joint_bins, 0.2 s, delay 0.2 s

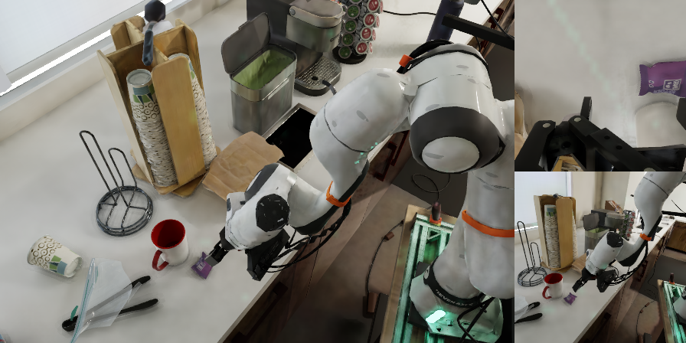R joints 5 19 0 -134 -82 171 97, 557 97 71, 44 -11 -89, 22 97 -1, 81. Camera 278 530 1026, 23 -57 -79, -93 -38 0

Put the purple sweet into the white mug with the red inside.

128 130 130 129 131 128 124 234
